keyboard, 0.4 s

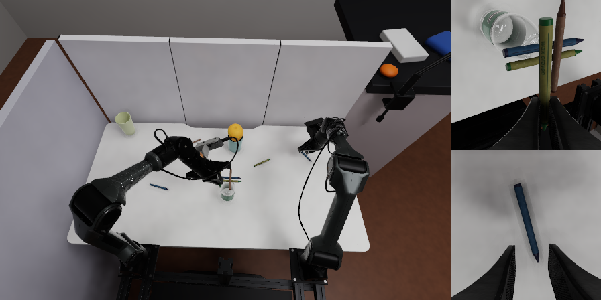R 389 943 569, -5 99 12, 94 0 35, 25. L -17 774 344, 51 85 -10, 86 -51 1, 7. Camera 1005, 1 86 52, 100 -1 0

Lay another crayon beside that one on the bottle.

R> d3 f12 w2 k1 q8 l1 L> d7 f6 i1 e2 l3 x7
